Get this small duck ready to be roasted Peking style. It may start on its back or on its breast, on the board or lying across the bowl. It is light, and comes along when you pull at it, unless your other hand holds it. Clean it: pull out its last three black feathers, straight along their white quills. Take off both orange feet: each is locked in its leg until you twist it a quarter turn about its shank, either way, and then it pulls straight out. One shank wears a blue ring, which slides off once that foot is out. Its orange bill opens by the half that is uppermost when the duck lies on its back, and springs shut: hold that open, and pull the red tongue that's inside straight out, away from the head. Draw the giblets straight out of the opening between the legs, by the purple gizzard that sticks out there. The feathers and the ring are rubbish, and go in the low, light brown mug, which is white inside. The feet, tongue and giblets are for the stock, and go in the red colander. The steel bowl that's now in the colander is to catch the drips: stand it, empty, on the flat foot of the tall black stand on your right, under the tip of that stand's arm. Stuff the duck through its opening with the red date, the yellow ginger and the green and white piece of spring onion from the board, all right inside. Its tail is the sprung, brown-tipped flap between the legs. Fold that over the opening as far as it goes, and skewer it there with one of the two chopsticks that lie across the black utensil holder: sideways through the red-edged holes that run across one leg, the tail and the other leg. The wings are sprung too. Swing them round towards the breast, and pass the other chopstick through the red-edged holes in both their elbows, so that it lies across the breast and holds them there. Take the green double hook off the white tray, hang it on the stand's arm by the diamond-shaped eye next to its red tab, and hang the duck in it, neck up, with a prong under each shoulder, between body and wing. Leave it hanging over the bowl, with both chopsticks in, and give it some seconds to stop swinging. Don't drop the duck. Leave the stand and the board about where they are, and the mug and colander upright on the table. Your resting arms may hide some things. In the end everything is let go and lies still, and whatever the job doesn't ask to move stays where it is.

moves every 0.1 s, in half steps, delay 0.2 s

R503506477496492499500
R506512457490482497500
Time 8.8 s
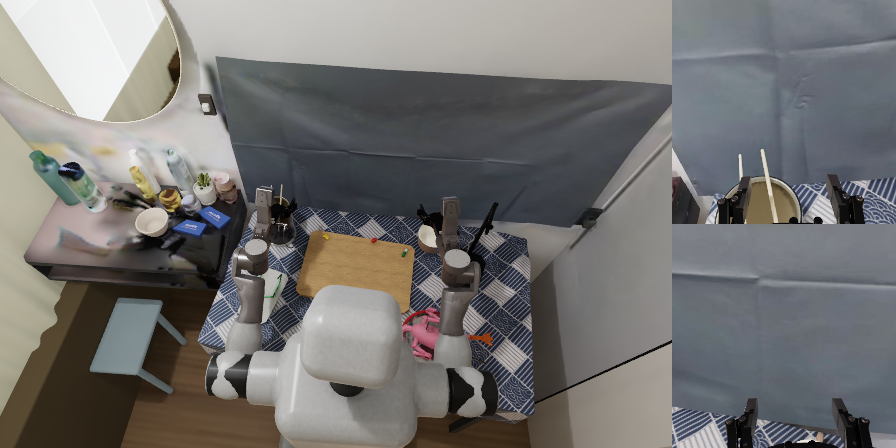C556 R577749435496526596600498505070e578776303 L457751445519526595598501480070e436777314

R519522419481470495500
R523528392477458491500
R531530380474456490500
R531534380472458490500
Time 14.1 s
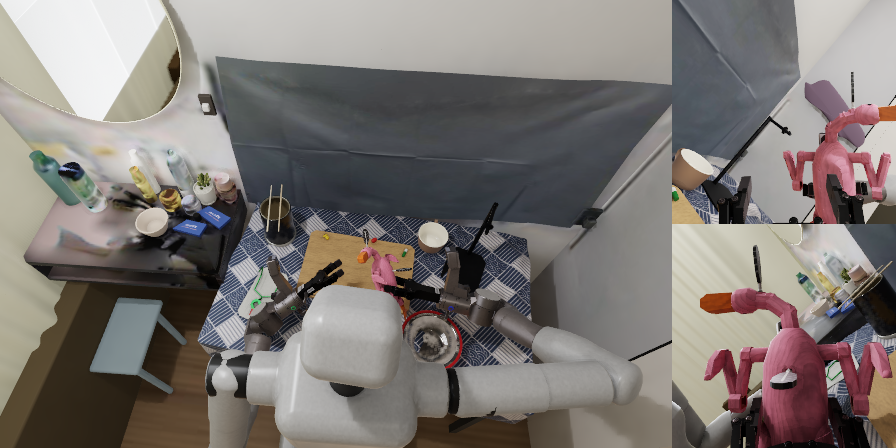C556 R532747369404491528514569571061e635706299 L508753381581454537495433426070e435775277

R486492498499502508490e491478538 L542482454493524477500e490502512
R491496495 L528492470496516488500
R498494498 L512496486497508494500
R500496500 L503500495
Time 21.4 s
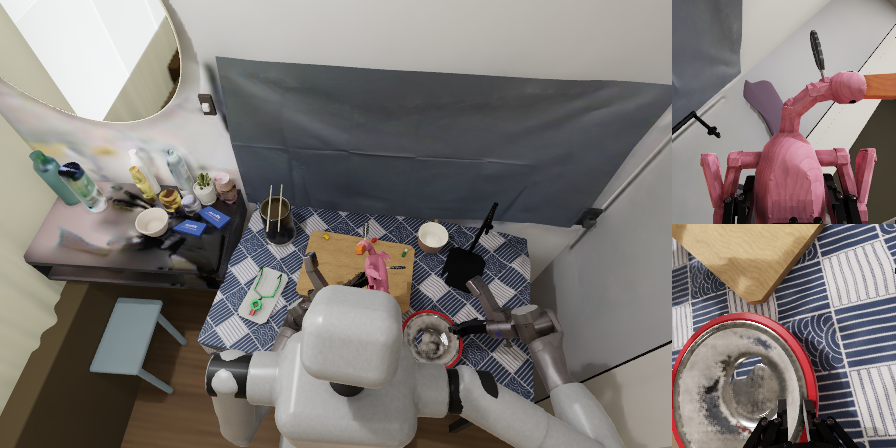C556 R588798353450583525581535548015e628721260 L529740374577440522471436429062e440778286

R495510505502500500485e498510502
R500502502502500500485e497510496
R498498500500500500494
hold
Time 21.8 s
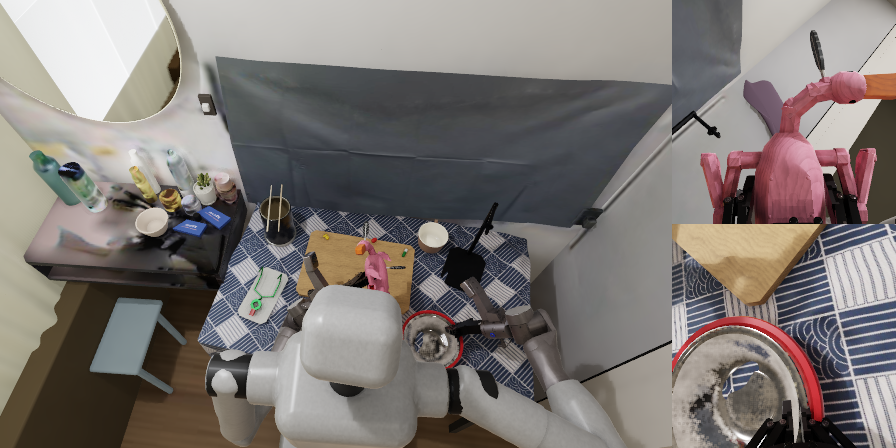C556 R586800354450583525581534548004e628721261 L529740374577440522471436429062e440778286

R500476500
R500450500
R501418504
R500402502
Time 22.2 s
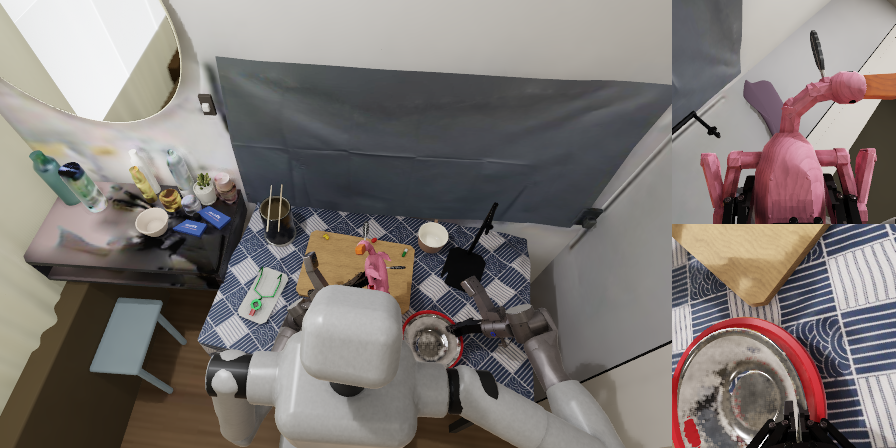C556 R586795354450583524581535548003e628722260 L529740374577440522471436429062e440778286

R501420504
R501448504
R500476500
R500490500
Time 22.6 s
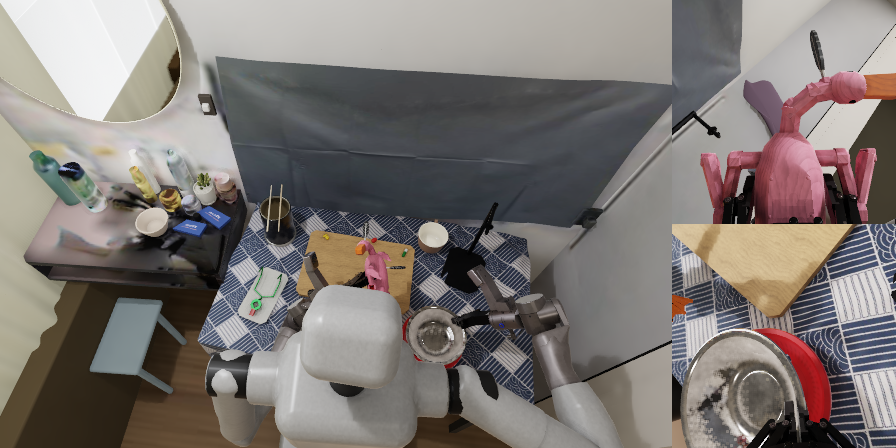C556 R587781354450583524581534548003e627722259 L529740374577440522471436429062e440778286

hold
hold
hold
R513500518501506504498 L507510505499502510490
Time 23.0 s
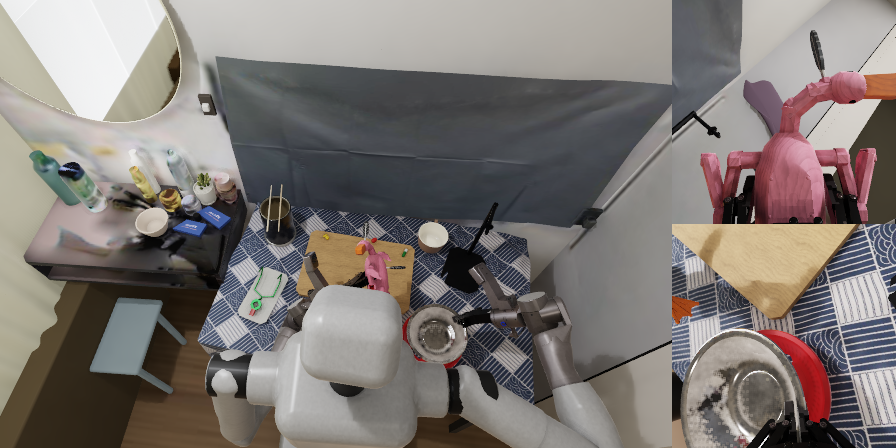C556 R587779354450583525581534548003e627722260 L529740374577440522471436429062e440778287

R527502536499510508498 L515520508497506519490
R559504572498520512498 L529540516497512535490
R579504598496528517498 L542556522497516549490
R591508610496532515498 L544560526496518555490e467498580
R591508610496530515498 L544558524496518557490e480496588
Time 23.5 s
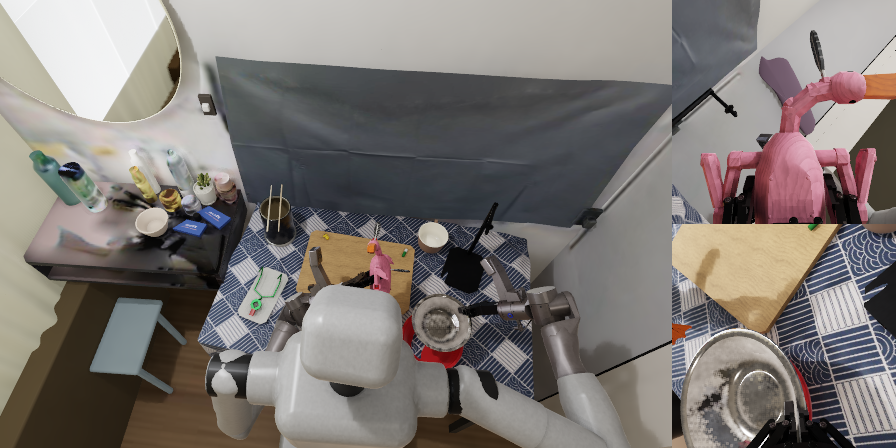C556 R596780366446579530583543536003e631719268 L535749377590461518482428433062e437778293

R586518609495528509498 L539550521499516549490
R586530609496528503498 L535540519500514540490
R578546604495524495498 L524530515498510529490
R575560596494522487498 L516514510499506518490
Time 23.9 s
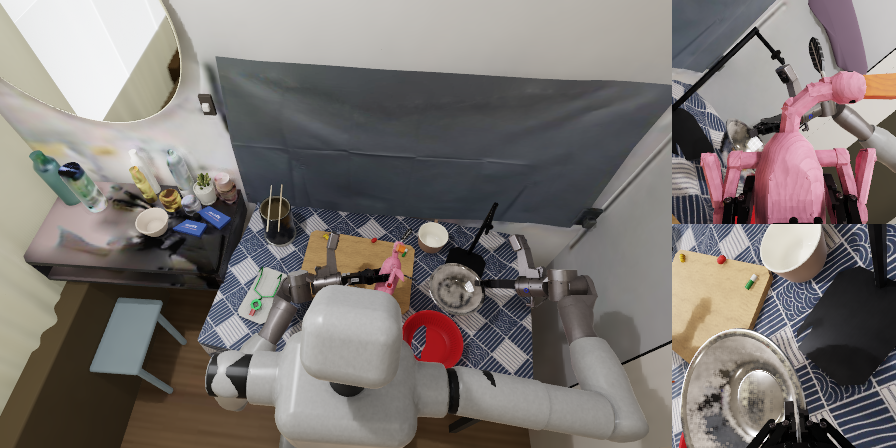C556 R612782389446574541584551518003e635710287 L543760381600496507502422437062e434778307

R552564565492514487498 L509506505499502508490
R534564540493508491498 L504502501e482492517
R518554516495504497498 Le476492516
R506542501 L500508500
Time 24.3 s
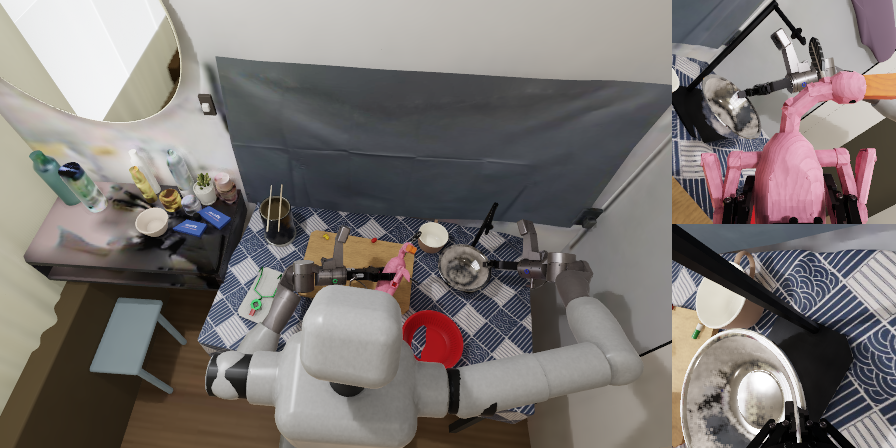C556 R623793405456578545588546507003e634701307 L545761382600503505505422437062e435777313

R502522498
R500508500
R501498504502500500515
R499498504502500500515
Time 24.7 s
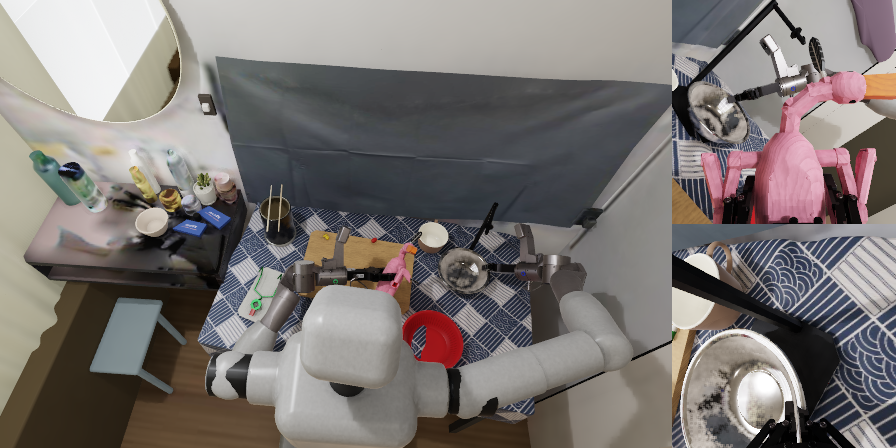C556 R624798405457579544589546506003e632702312 L545762382600504505506422437062e433776314

R498498502500500500512
Le489496508
Le489496508
hold
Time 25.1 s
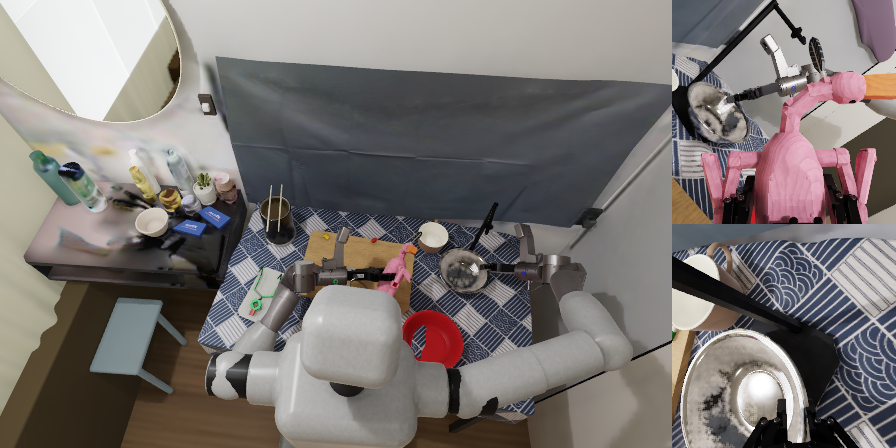C556 R624798405457579544589546506016e632702312 L545762382600503505506422437062e432776315

hold
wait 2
R509482493 L507512505499504510490
R518468483 L516524510499508520490
R506448475510496497500 L533540517498514539490
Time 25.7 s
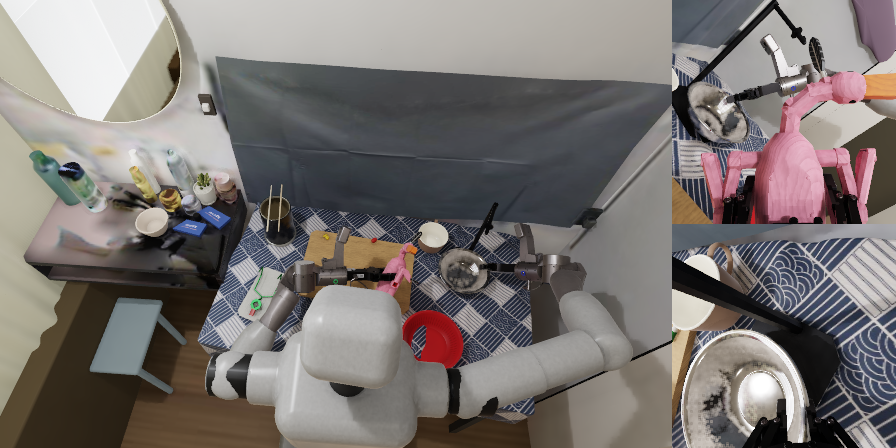C556 R625797405457579544589545506016e633702309 L545764383600507504508422437062e433775318

R489438469518492495500 L544552522495518551490
R450428473533486493500 L550552527496520555490e541440629
R420424477545480489500 L551552529496520555490e518400655
R398418478549476491500 L539560531500518557490
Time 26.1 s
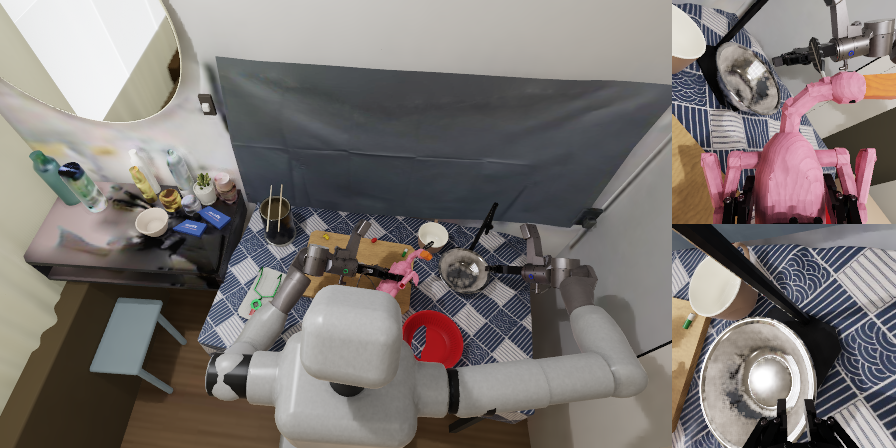C556 R623787398459577549591539516016e635707294 L553774386592538492525424440062e440768334

R400418478549476491500 L531558532500516553490
R402424476549478489500 L525536519499512535490e542406579
R403428472549478489500 L514522516503508524490
R407438469543478490490 L503512510502504512490
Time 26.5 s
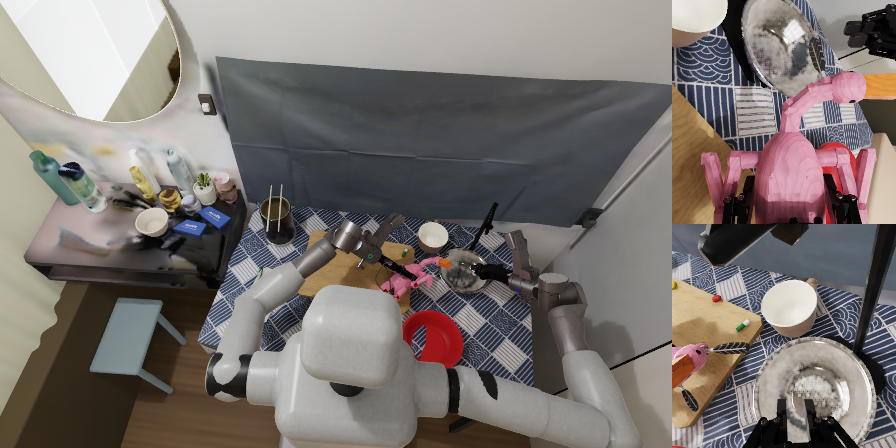C556 R604771394455560566588520542016e631722272 L560784390573565481542434438062e446751356

R411444468539478492490 L504502499e499470518
R447468481522488497495e475530469 Le490478514
R482494490506498499500e486520488 L495502505
hold
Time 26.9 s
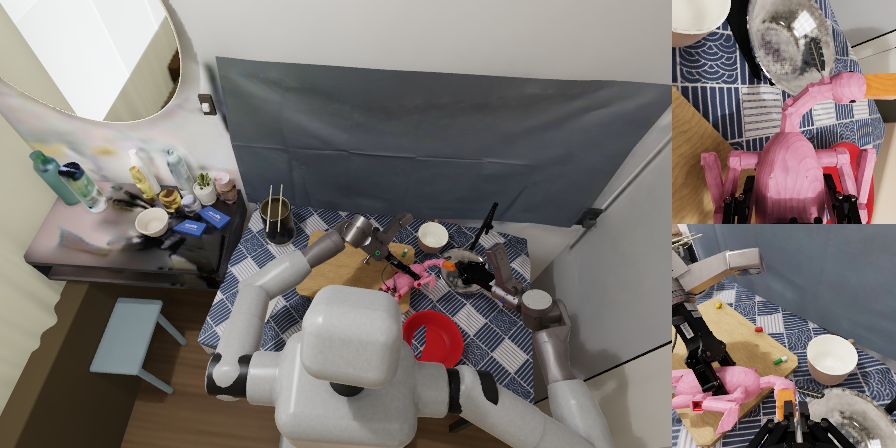C556 R588761389449545573582501557004e626729261 L561786391570569480544437436062e448744361

hold
hold
hold
hold
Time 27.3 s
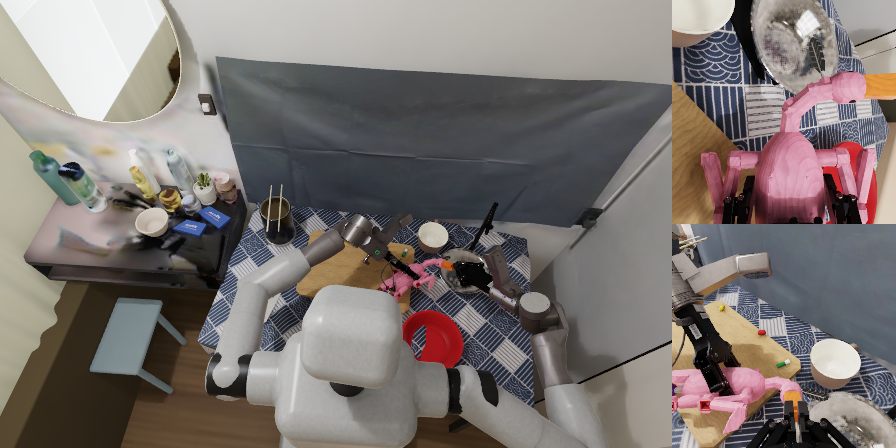C556 R588761389449545574583501556004e625731260 L560786392570569480544437436062e448743361

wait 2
R499504504
R495508509
R494510511
R497506507
R499504506
R497506510498500500500
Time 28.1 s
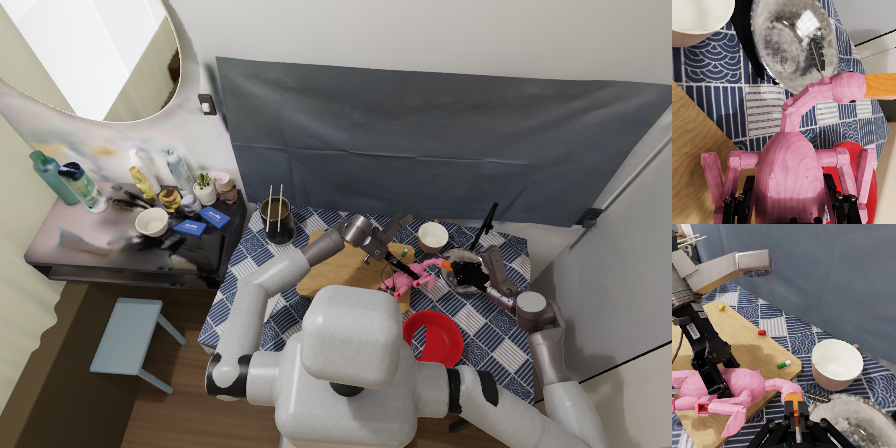C556 R587762391449545574583501556004e626730262 L560786392570569480544437436062e448743361

R497506508
R502508500
R505510495498500498500
R507514493
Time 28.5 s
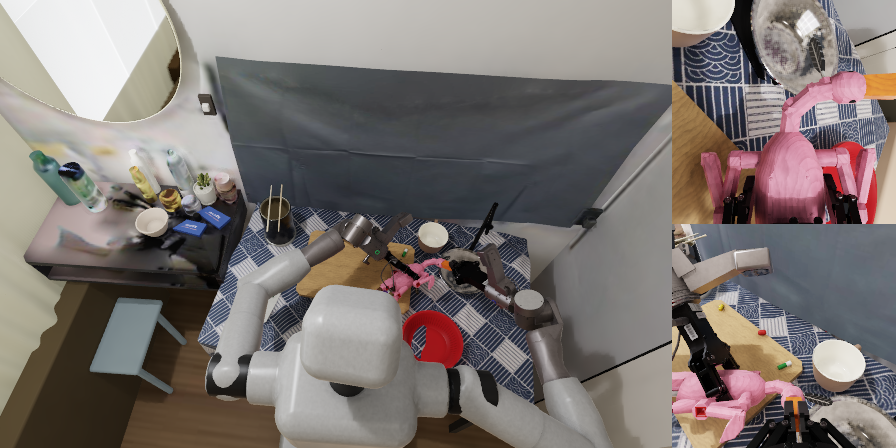C556 R586763392449545573582501557004e626730263 L560786392570569480544437436062e448743361

R509514491
R507510493
R505512495495502497511
R506514497493502495511
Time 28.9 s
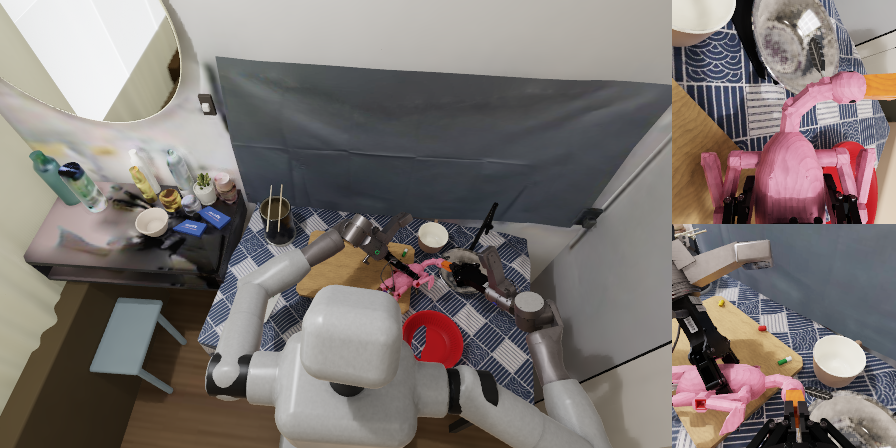C556 R587765390449546573582501557004e626730262 L560786392570569480544437436062e448743361

R503516495491500495508
R504512497493500495500
R500510502
R497510507
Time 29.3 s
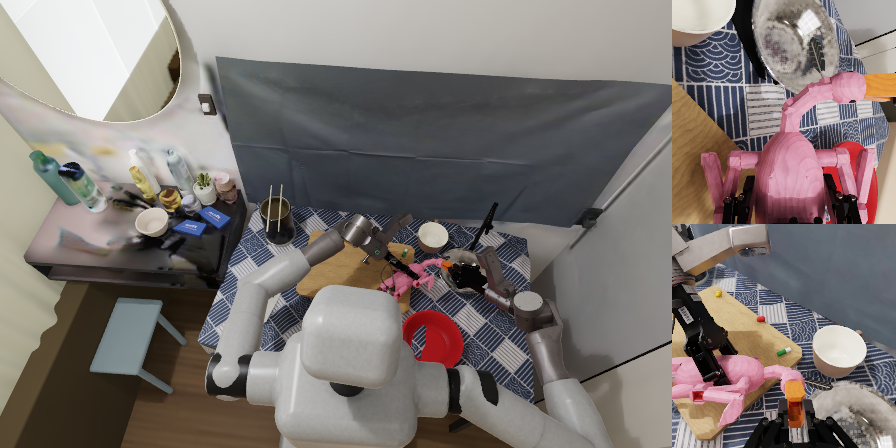C556 R588768390451551571583501556014e627729263 L560786392569569480544437436062e448743361

R493512509
R495508509
R499504504
hold
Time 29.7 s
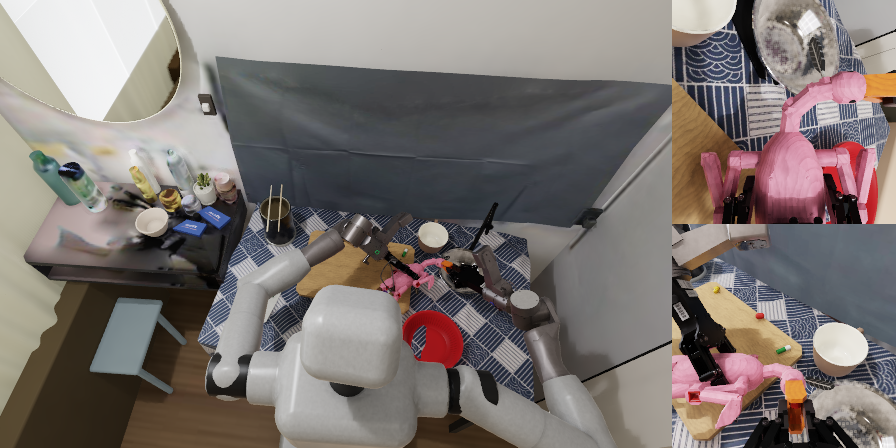C556 R587769391452552571583500556014e627728264 L560786392570569480544437436062e448743361

hold
hold
R502500500498500500486
R502500500498500500486
R500500500500500500493
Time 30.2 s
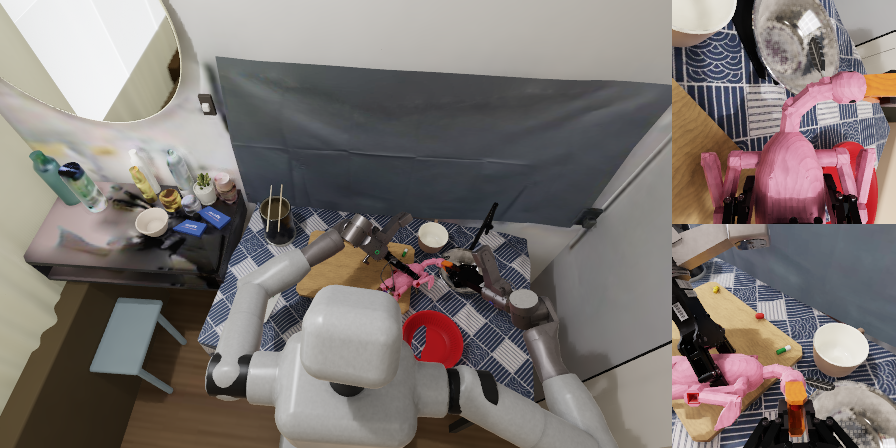C556 R587770391452552571583501556008e628728265 L560786392570569480544437436062e448743361

R500500500500500500493
R500500500500500500493
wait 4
R510486488
R519474475
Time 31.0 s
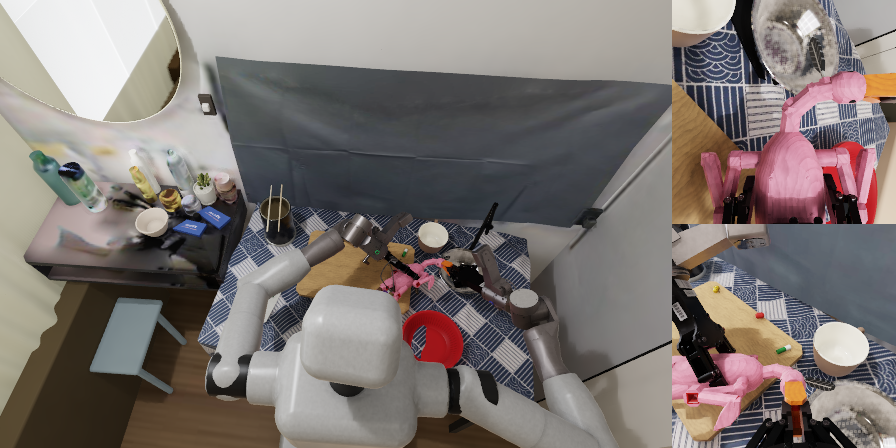C556 R587770391452552571583501556008e627728264 L560786392570569480544437436062e448743361

R527462464
R530458459
R527462466
R523472475
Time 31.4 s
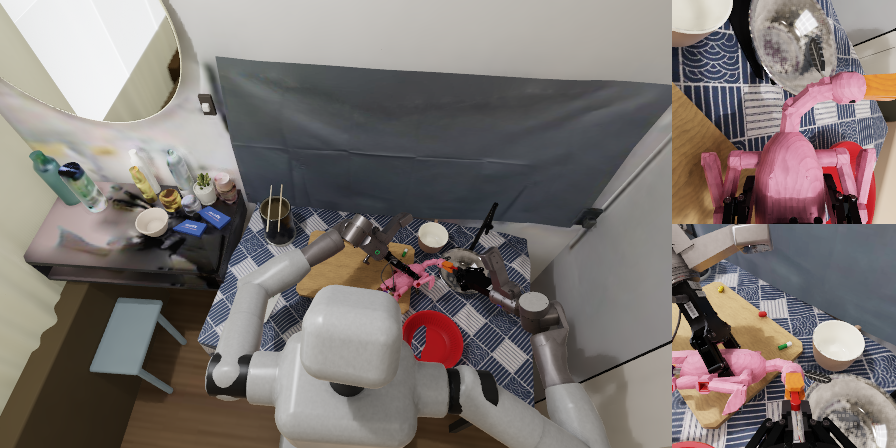C556 R591763385451552570583501556008e624730259 L561786391570569480544437436062e448743361

R512488486
R505496495
hold
hold
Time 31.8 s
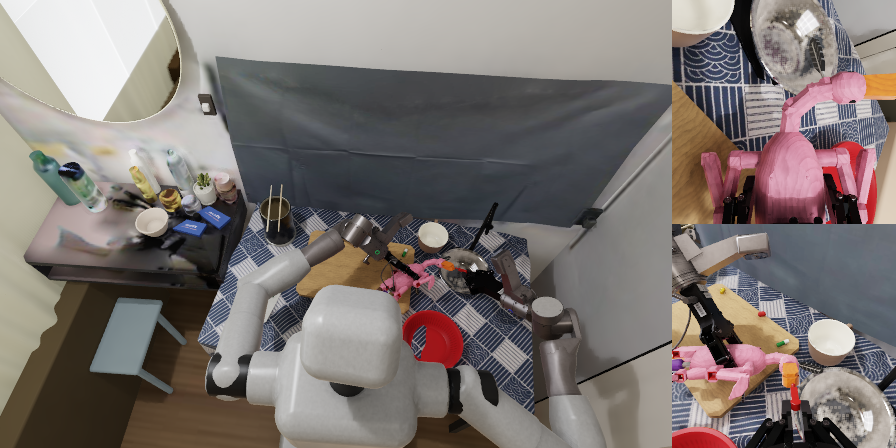C556 R594760382452552571583501556008e621731254 L560786392570569480544437436062e448743361

hold
R491510481502494500493
R483518464504490497493
R470540432506482497493
R456552407508474497493
R451570396498474500493
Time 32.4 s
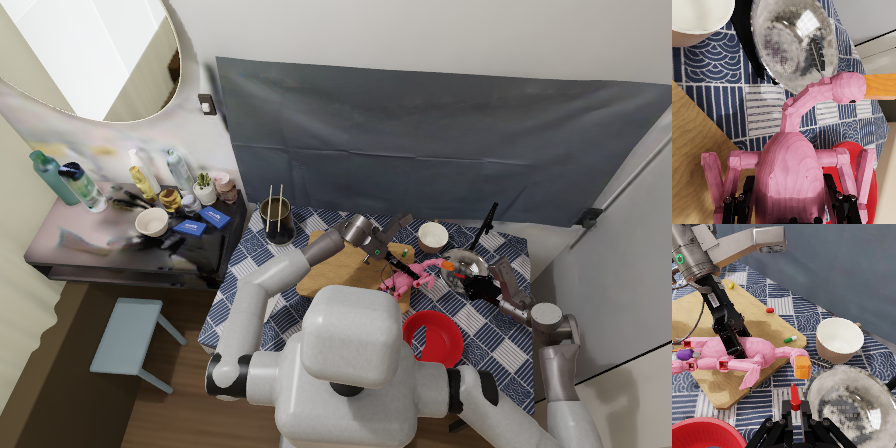C556 R590763375447550568578496563008e618730249 L560786392570569480544437436062e448743361

R447574399492474501493
R446578405482472505493e480490477
R444582409477472507493e497492494
R463586441483482507493
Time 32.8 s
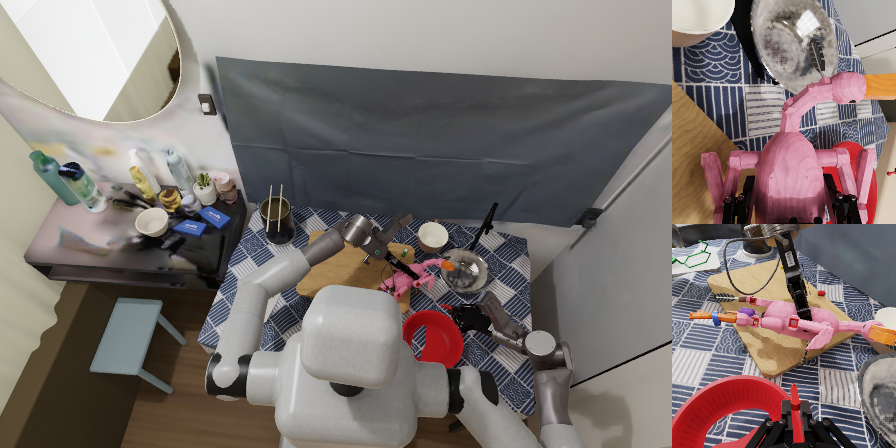C556 R579777354434553554563500578008e612728241 L560786392570569480544437436062e448743361

R477594465486490504493
R490576485492496503493
R495554497
R500528502
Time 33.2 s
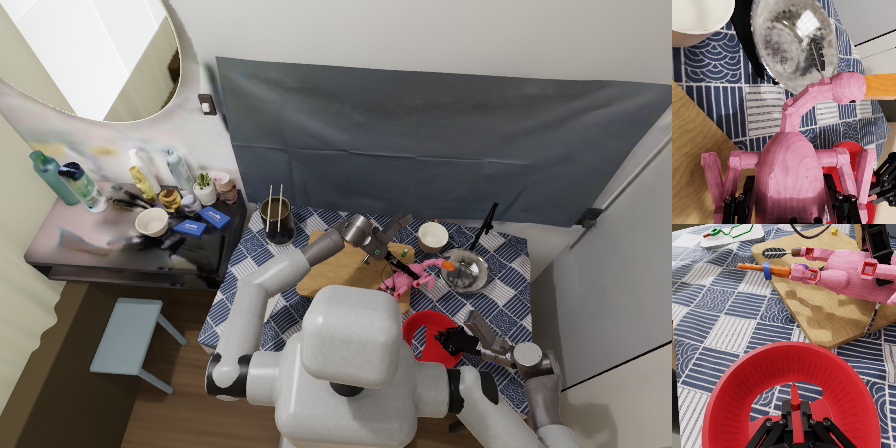C556 R574794345428555542556509583008e613728242 L560786392570569480544437436062e448743361

R500510500
R500500502502500500515
R500500502502500500515
R500500502500500500512
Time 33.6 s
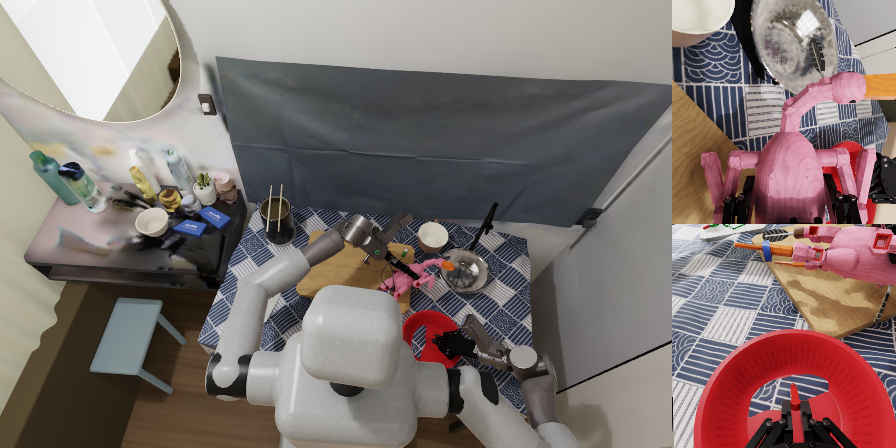C556 R574797345428555542555509583010e614730243 L560786392570569480544437436062e448743361

hold
hold
hold
hold
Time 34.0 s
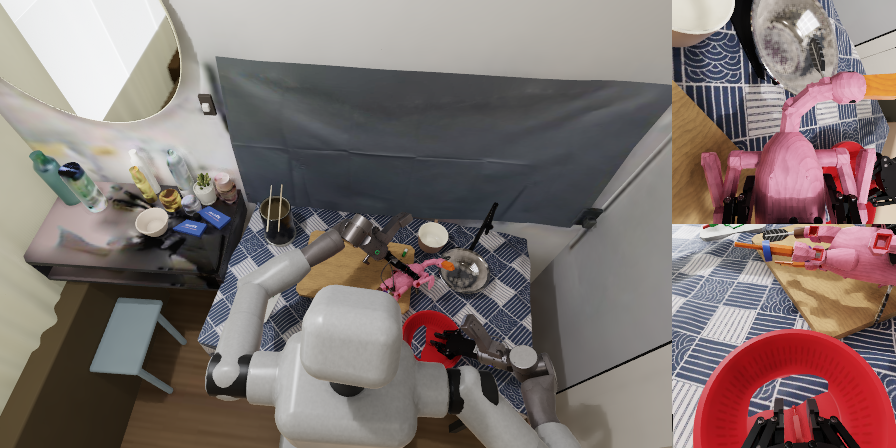C556 R574797345428555542555509583021e614729243 L560786392570569480544437436062e448743361

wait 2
R500472500 L495498511502488498490
R500444500 L489494522501476496490
R505426520500508512500 L477488538503458492490
R509424537497516525500 L471482551505444489490e436526477
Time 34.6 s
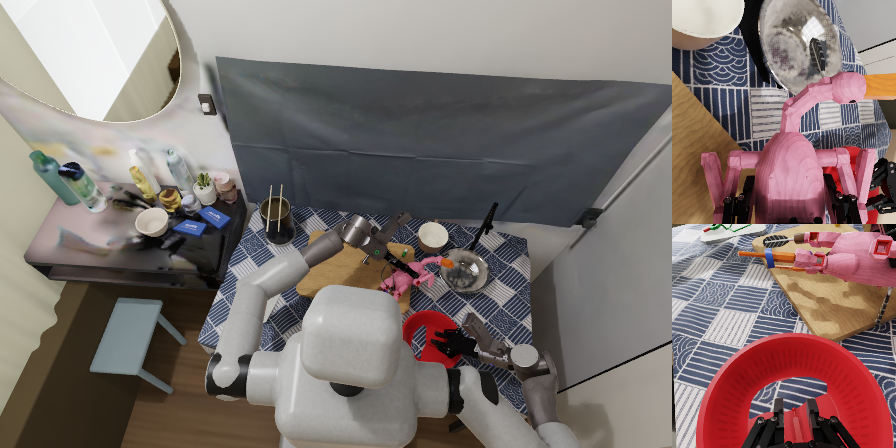C556 R574792346428555542555510583021e614729243 L559786394572568487549437440062e445745360

R515438559497524537500 L467480551503440490490e441528472
R518454572496530545500 L465482550505442491490
R517464578495532547500 L469480549504440487490
R513464579495532547500 L467480551504438487490
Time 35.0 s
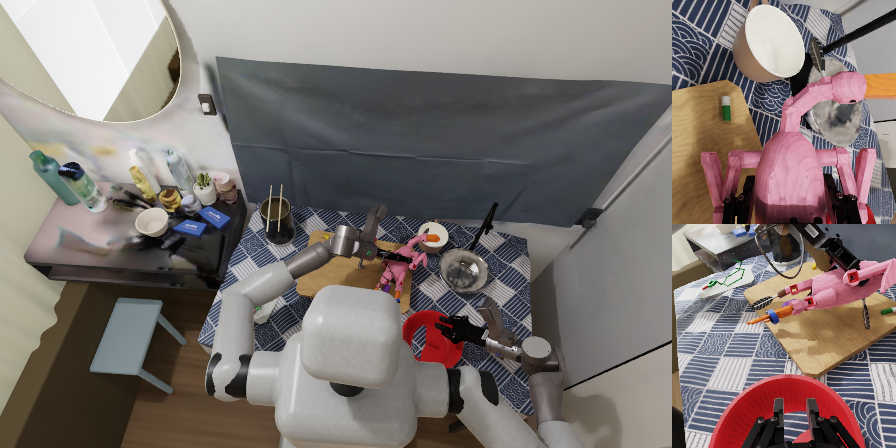C556 R576779356423536553563528572021e613733244 L553782407574563522566435463062e436751354

R498468581492534544505 L469480549504440487490
R482472583490538542505 L471480549504440487490
R461474580491538536500 L478480542502446488490e540534472
R450478576490536530500 L481482537502452488490e545528477
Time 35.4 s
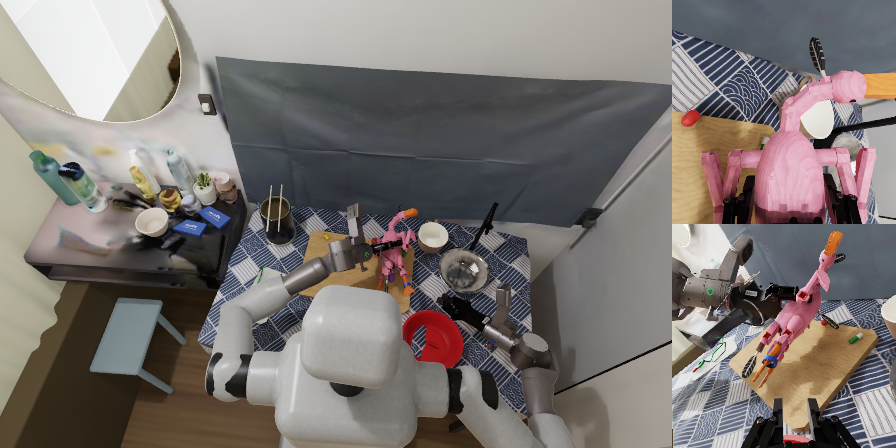C556 R577773373432517571567554551025e610742248 L544778420560556557572431493062e437758348

R457482553493524521500 L491488523501468492490
R470484533498514514500e465542509 L494494515501480496490
R486490516499506506500e477524505 L499496506502492498490
R493492505
